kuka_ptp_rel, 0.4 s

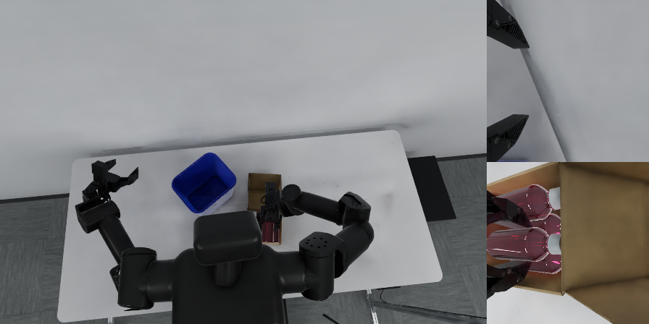R joints -40 -46 83 -96 -140 29 -67, 201 -162 72, -30 2 -95, -11 -99 2, 51. L joints -3 14 32 -95 -17 28 -63, 494 435 236, 76 -32 -56, -39 -92 -1, 103. Camera -10 -43 1512, 35 -2 -94, -6 -100 0

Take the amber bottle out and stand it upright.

R: PTP_REL {A1 0.08, A2 -0.02, A3 -0.06, A4 0.18, A5 0.04, A6 0.17, A7 0.30}
R: GRIP(7.3)
